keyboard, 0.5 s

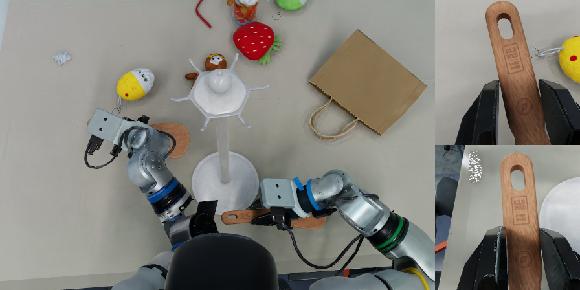R 59 770 194, -78 62 -11, -10 4 99, 26. L -222 770 376, -54 68 50, 41 -31 86, 28. Camera 869, -2 91 40, 100 2 0

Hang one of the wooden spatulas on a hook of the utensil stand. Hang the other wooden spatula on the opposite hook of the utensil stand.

R> d9 r29 w15 k2 j10 x26 L> d2 r30 w6 i14 e14 j2 x28
